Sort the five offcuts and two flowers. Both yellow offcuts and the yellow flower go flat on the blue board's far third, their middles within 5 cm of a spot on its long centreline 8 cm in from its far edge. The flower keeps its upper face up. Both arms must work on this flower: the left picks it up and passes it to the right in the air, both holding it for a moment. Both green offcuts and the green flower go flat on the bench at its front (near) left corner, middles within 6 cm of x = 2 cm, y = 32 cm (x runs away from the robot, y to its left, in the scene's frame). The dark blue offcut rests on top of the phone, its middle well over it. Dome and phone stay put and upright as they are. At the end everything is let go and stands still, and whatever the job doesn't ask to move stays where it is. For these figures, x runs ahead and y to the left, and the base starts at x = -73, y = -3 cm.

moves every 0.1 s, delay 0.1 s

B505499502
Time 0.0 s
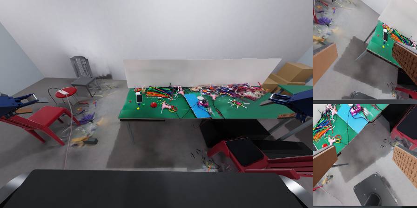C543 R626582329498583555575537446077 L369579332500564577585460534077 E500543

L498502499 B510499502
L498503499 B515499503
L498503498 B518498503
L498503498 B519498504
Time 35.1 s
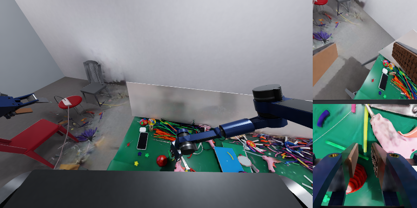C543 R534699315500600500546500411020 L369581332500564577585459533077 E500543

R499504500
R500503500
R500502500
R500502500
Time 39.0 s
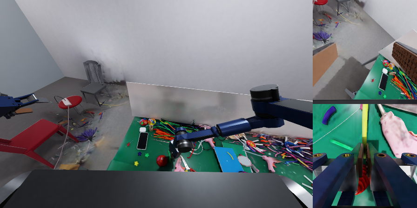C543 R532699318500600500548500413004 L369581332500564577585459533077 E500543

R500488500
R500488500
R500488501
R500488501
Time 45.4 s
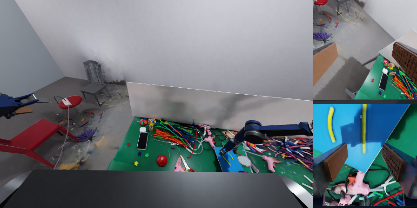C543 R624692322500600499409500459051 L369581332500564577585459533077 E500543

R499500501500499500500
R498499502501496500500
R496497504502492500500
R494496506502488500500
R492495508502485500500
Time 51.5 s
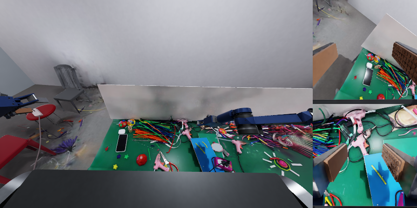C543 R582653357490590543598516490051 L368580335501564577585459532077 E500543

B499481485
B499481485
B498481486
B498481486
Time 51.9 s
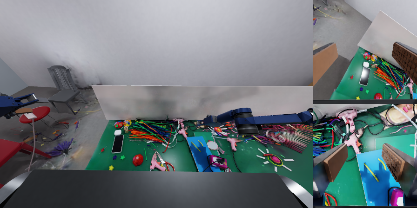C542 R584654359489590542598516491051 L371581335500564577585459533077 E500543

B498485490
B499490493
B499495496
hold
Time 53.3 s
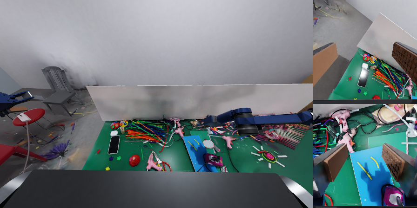C542 R583649360489590542598516491051 L363573337496565576583460539077 E500543

L482491507498496501500
L482489510498496500500
L483488512498496501500
L485486514497496502500
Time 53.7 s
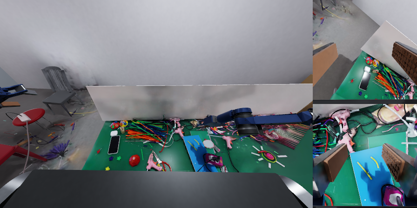C542 R583649360489590542598516491051 L355568341491567574580461545077 E500543

L487486517497495501500
L491485520498496500500
L495486523497496500500
L500487526497496500500
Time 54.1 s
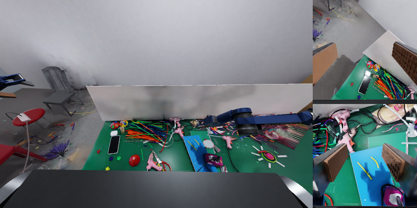C542 R583649360489590542598516491051 L350562349486570570576462553077 E500543

L505489529496496500500
L511492532496496500500
L517496535496497500500
L523501536495497499500
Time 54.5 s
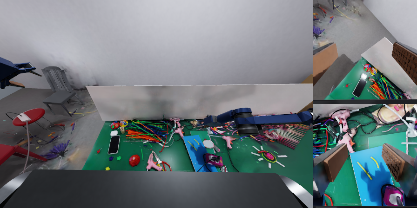C542 R583649360489590542598516491051 L353557362482573566571464560077 E500543

L529507537495497498500
L536512538495498498500
L541520536494498497500
L546528534494497497500
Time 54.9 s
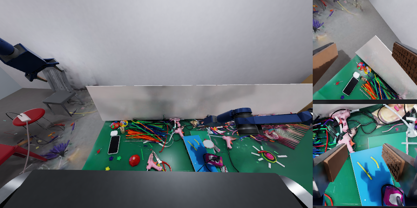C542 R583649360489590542598516491051 L366561378482578560566465566077 E500543

L552535532494497497500
L555542527493497496500
L558550521492497496500
L561556515492497496500
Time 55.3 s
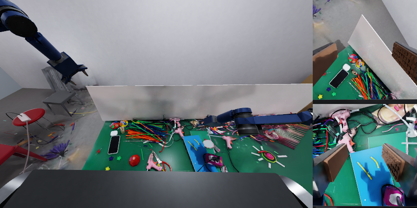C542 R583649360489590542598516491051 L389576391484585551560467573077 E500543

L563560508492496495500
L564564501491496495500
L563566494491496495500
L563567486491496495500
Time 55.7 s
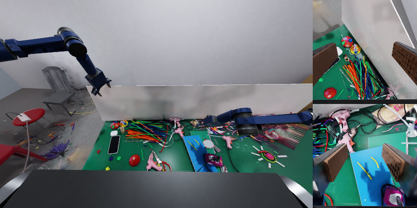C542 R583649360489590542598516491051 L415602394488591539551472581077 E500543

L563567478491496496500
L560566473491496496500
L558563467490496496500
L555559463491495496500
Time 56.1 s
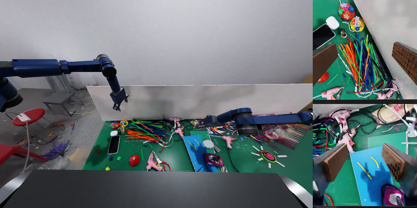C542 R583649360489590542598516491051 L441630384492596526543480588077 E500543

L551555461492495496500
L548550458491496497500
L543545457492496497500
L538539459493496497500
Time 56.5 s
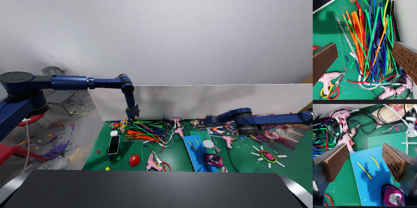C542 R583649360489590542598516491051 L463652368496599513534489593077 E500543

L534534460493497498500
L529528465494497498500
L524522470496497498500
L518517476497498499500
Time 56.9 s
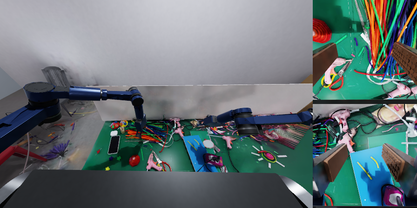C542 R583649360489590542598516491051 L476666352500600504529497596077 E500543

L513512481497499499500
L507506490
L502502496
hold
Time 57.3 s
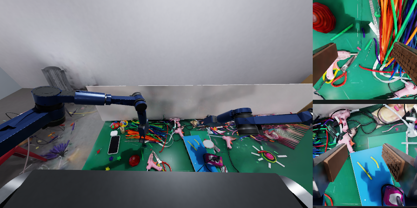C542 R583649360489590542598516491051 L481670346501600501527499596077 E500543

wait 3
L500506500500500500493
L500511500500499500493
L500513499500499500487
L501513499500500500492
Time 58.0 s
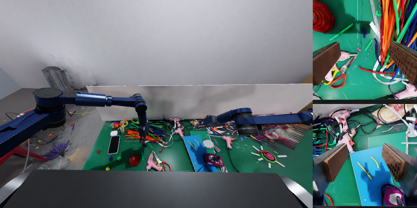C542 R583649360489590542598516491052 L481673346501600501526499597068 E500543

L500513499499500500488
L500513499500499500493
L500513499500499500488
L500513499500500500493
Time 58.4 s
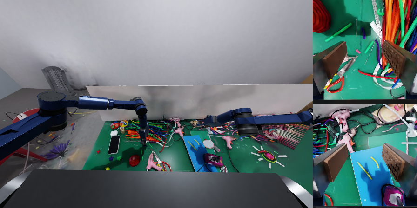C542 R585653361489590542598516491052 L483684346501600501525499597053 E500543

L500513499500500500488
L500512499499499501493
L500507500500500501495
L500507499500500500493
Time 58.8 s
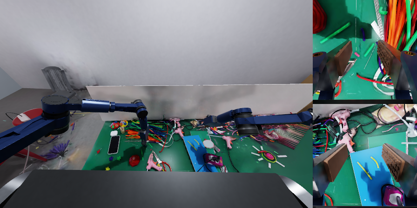C542 R585653361489590542598516491052 L483689346500600500524500597039 E500543

L500509499500499500493
L500508499500500500495
L500507500500500500493
L500507500500500500493
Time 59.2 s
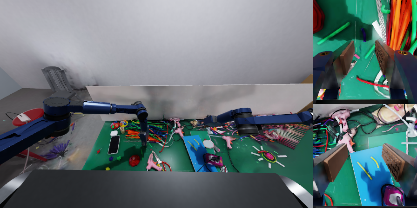C542 R585653361489590542598516491052 L483692346500600500524500597031 E500543

L500507499500500500495
L500506499
L500505500500500500494
L500505500500500500494
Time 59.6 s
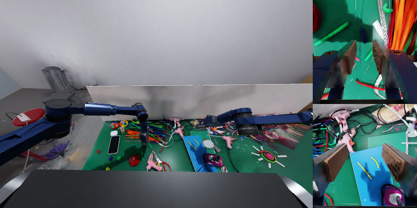C542 R585653361489590542598516491052 L483694346500600500523499597024 E500543

L500505500
L500504499
L500503500
L500503500
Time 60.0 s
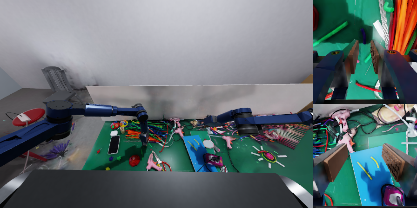C542 R585653361489590542598516491052 L483696346500600500523499597018 E500543

L500503500
L500503500
L500503500
L500502499
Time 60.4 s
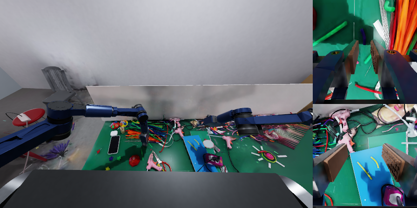C542 R585653361489590542598516491052 L483697346500600500523499597018 E500543

L500502499
L500503500
L500503500
L500502500
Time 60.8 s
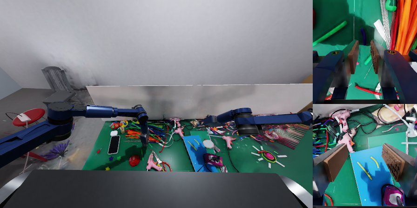C542 R585653361489590542598516491052 L483698346500600500523499597018 E500543

L500502500
L500503500
L500503500
L500502500
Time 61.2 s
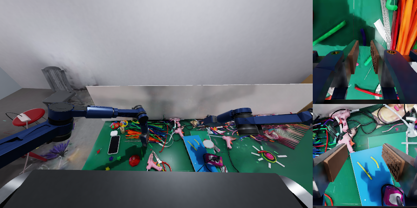C542 R585653361489590542598516491052 L483699346500600500523499597018 E500543

hold
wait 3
L500506499
L499511499500502500500
L499509499
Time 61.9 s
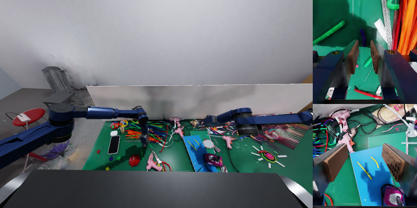C542 R585653361489590542598516491052 L483701346500600501524499597018 E500543

L500506499
L500505499
L500504500
L500503500500500500482
